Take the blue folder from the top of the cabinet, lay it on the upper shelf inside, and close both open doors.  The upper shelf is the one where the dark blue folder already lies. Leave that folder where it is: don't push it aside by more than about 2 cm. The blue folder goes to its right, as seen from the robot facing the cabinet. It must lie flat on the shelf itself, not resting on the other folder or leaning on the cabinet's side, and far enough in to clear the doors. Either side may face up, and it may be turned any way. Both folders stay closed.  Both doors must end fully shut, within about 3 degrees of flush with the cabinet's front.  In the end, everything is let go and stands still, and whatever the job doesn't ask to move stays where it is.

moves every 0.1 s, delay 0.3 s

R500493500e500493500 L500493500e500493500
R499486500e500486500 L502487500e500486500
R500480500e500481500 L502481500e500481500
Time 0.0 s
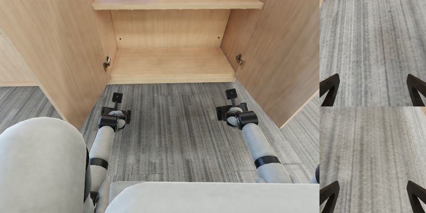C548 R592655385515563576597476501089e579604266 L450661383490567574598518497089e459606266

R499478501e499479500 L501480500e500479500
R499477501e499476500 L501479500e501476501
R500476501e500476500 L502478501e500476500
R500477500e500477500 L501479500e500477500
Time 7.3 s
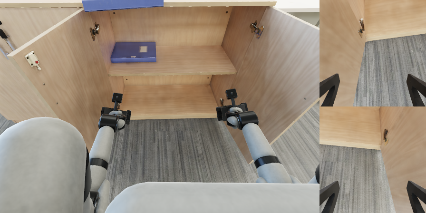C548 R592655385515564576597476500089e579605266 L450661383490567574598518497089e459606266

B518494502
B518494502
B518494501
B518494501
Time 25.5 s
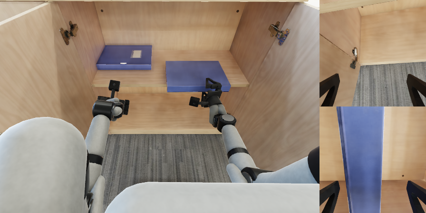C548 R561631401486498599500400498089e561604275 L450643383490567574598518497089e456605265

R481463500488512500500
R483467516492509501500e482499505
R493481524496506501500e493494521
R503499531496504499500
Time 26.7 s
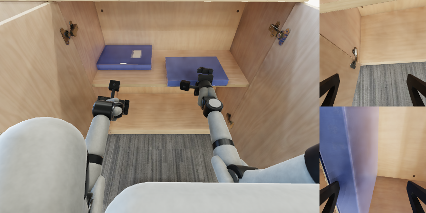C548 R554623415501519598500402519089e553601280 L450643383490567574598518497089e456605265

R501497505
hold
hold
hold
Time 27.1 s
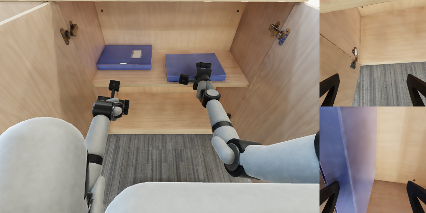C548 R554622423501519598500402519089e554593291 L450643383490567574598518497089e456605265

hold
hold
hold
R505503493501499502460 L497501494502502503460
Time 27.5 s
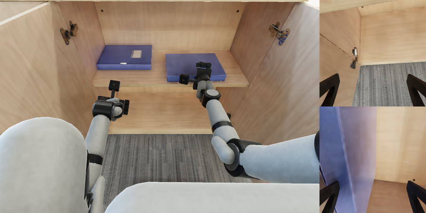C548 R554622423502519598500402519089e554593291 L450643383490567574598518497089e455605265

R510505485502498503460 L495501489504504505460
R520513468502495505460 L489504474508508511460
R531523453502494506460 L485508462510511516460
R537529443501494506461 L483511452511514520460
R538530441501494506476 L481511450512515521476
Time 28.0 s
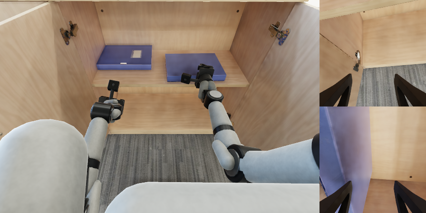C548 R557619420499514599504401514047e554597286 L449640381490562578597523495047e452605260

R534525441501494505500e524522448 L481509451512515521500
R532522442500495505500e523517449 L484509451512515521500
R531521440500497504500 L484507451512515521500e492487453
R531522440499498503500 L485508451512515521500e497489460
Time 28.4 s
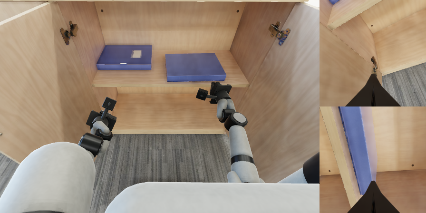C548 R570625399490508599514401510000e561608267 L442641365492543590586549485000e443604238

R527522439499498504500 L484511450512515520500
R528520439499498504500 L483513449512515520500
R528519440499497504500e517499454 L482510451511514520500e502495481
R527520440499497504500e518496457 L483508452511514520500e507500486
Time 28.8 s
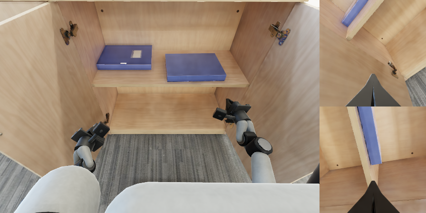C548 R583631376487506599521403509000e567613248 L435639348502521598565574483000e438599222

R527519440499497503500 L479507450509509514500
R527518440499497504500 L476508448505506509500
R528518441499498504500 L472506446501502504500
R529520441498498504500 L469507444498499499500
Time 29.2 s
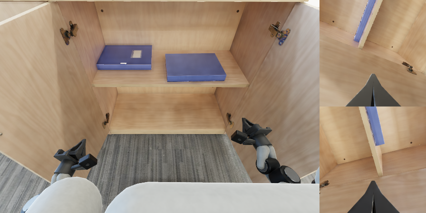C548 R593636355485504599526404508000e571613233 L429640333516507598541591487000e437596216

R530519439497499504500 L469508442496498498500
R531514440497499503500e501494481 L466506443497498498500e514503490
R533509441497500502500e498495485 L466503449498498498500e510505498
R534507442497502502500 L465505455497498499500
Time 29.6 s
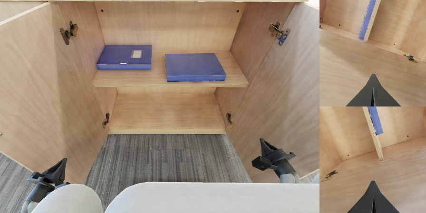C548 R605640333482502598531405507000e575609220 L418640313522504598533594489000e442596209

R531507441496501502500 L462500475496499500500
R533506440496501502500 L457496490496499500500
R537502450497501501500e514494499 L454490503497500501500e470495533
R539501460497500501500e517497510 L453489509498500501500e470497547
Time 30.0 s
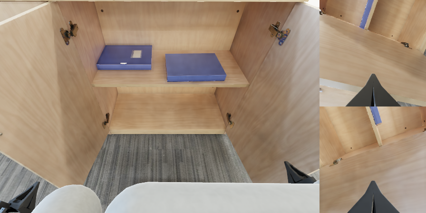C548 R618641310483503599534406509000e576606213 L403640293519506598535593487000e445596208

R545497481497501500500 L461490518497501501500
R548493499496499499500 L469488526497503501500
R550487511497499498500 L483488534498506501500
R548487516497498499500e545484540 L489488539498506501500
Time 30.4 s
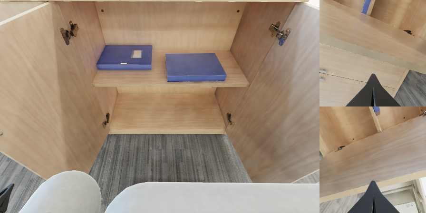C548 R632642288486506599537408511000e582602210 L385638291516511598535592484000e435594219

R534491525497496499500e538484543 L502491538498508500500
R523491535496495499500 L507490534499508500500
R510486543498493499500 L514492526500507500500
R505485542498492498500e522481533 L516494518501506500500
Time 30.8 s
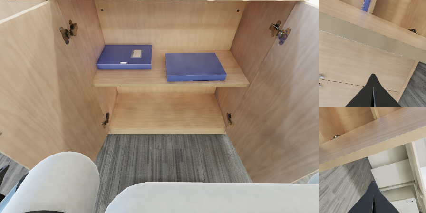C548 R653637289486511598537408515000e599596221 L377632306523514596533592479000e425589236

R493490536499492499500e513487524 L521499508501505499500e507506493
R488489530500492499500 L524503502499504498500
R484491519500493500500 L522502498499503498500
R479495512500494501500 L523504497499503498500
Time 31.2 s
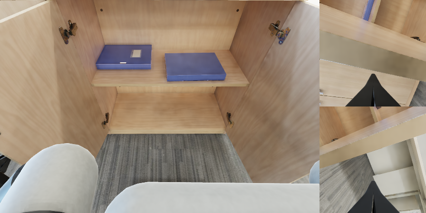C548 R656633305477513596534408521000e608591233 L381628316531514594530593477000e424588240

R479496507500495501500 L528504498499504498500
R479503500499496502500 L531503498499506497500e504498475
R475503498499495502500 L540504499500508496500e504497477
R469502500499493502500e497498479 L546504502500509497500
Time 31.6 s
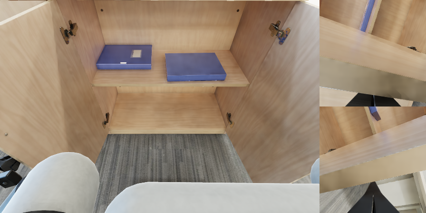C548 R651629313469512594532408522000e609590235 L389627317535513593530592475000e427591234

R461501502499492503500e496498478 L553502506501510496500
R455502503500491503500 L557503508501510495500
R446502507501489503500 L560503509502510496500
R441503510501489504500 L559503510502510496500
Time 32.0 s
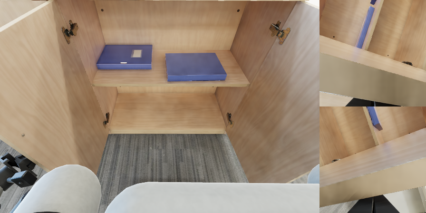C548 R642629314463510593533409523000e606592228 L403627318545510589531591474000e429591226

R436503512501489504500 L555503515501508497500
R436502513502489504500 L553504520501507498500
R442502519502491503500e490507501 L551501526501506499500
R445503525501493502500e491507507 L549500530501505499500
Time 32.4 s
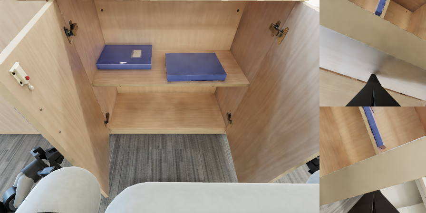C548 R619628318450505586534410525000e602595222 L428627323557503582534590473000e435596223

R447497531502494501500 L547499533501504500500
R449495534502495501500 L545499535501503500500
R451497538501496500500 L542498538
R453497541501497500500 L540497541500502500500
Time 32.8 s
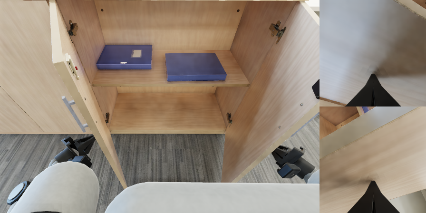C548 R599630325441502581535411528000e598598222 L446628331563501578534590471000e439600225

R456495544 L538497544500501500500e511507531
R458495546500499501500 L535497546500499500500
R461494549 L531497548500498499500
R464495552500501501500 L529498549499497499500
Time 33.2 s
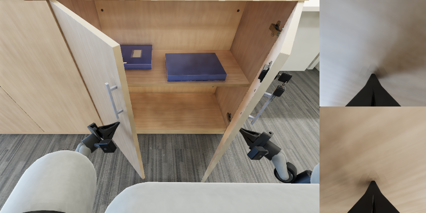C548 R578630342437500578536411528000e592604231 L465629348566501575534589470000e445605235

R469497553498503500500 L527499550498496500500
R470498553497503500500 L525498550498496500500
R474498552497504500500 L521499548497496500500
R477498551496504500500 L518499546496496501500
